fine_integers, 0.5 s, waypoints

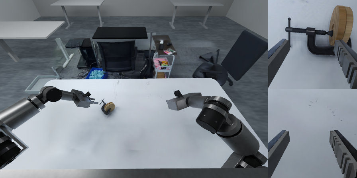R 485 -224 240, 62 25 -75, 37 -93 0, 40. L 571 270 115, 35 -57 -74, -75 -65 14, 45. Base. Camera 81 -3 774, 68 -1 -74, -1 -100 0
48532,-22353,23972,-27647,-5241,-10552,4038,57148,26953,11538,23903,-10171,8190,4475,0,0,0

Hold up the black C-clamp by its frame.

48580,-22232,21588,-27600,-5260,-10598,4008,57099,26953,9014,23900,-10186,8187,4376,-29,5,4
